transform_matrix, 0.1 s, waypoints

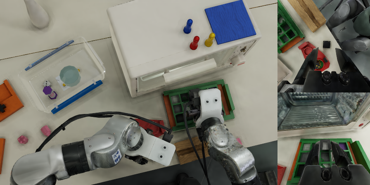R 309 -173 34, 86 -1 -51, -1 -100 0, 25. L 191 -21 51, -23 -31 -92, -82 58 1, 42. Camera 142 16 819, 25 -5 -97, -21 -98 0
right matrix: 0.507 -0.010 0.862 0.309 -0.008 -1.000 -0.007 -0.173 0.862 -0.004 -0.507 0.034; gripper: 0.025
left matrix: -0.531 -0.816 -0.228 0.191 -0.757 0.578 -0.307 -0.021 0.382 0.010 -0.924 0.051; gripper: 0.042

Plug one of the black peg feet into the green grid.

right matrix: 0.515 0.000 0.857 0.307 -0.001 -1.000 0.000 -0.174 0.857 -0.001 -0.515 0.024; gripper: 0.000
left matrix: -0.530 -0.818 -0.223 0.190 -0.757 0.575 -0.312 -0.020 0.384 0.003 -0.923 0.052
